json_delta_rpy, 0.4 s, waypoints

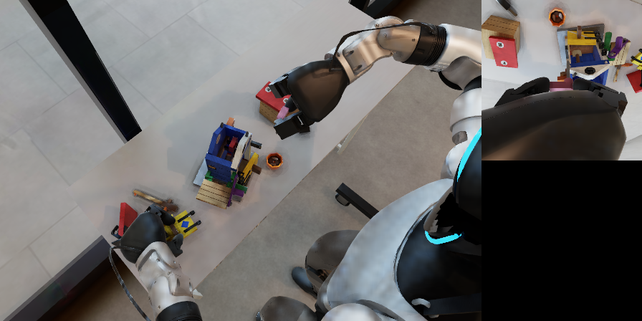R 285 -85 241, 38 11 -92, -25 97 1, 28, tips -20 70 129, -22 104 124, -51 43 53. L 325 186 75, -11 -49 -87, 98 -22 0, 23, tips 19 67 125, 15 92 124, 47 33 51. Camera 134 191 719, 28 -30 -91, -73 -68 0

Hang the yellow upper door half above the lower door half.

{"right": {"rotation": {"roll": -0.1, "pitch": 0.1, "yaw": -0.1}, "grip": 0.07, "index": {"index_x": -0.2, "index_y": 0.5, "index_z": 0.1}}, "left": {"position": {"x": -30.1, "y": -24.6, "z": 35.6}, "rotation": {"roll": 4.7, "pitch": 1.8, "yaw": -38.1}, "grip": 0.01, "thumb": {"thumb_x": 0.0, "thumb_y": -0.1, "thumb_z": 0.0}, "index": {"index_x": 0.0, "index_y": 0.1, "index_z": 0.0}}}
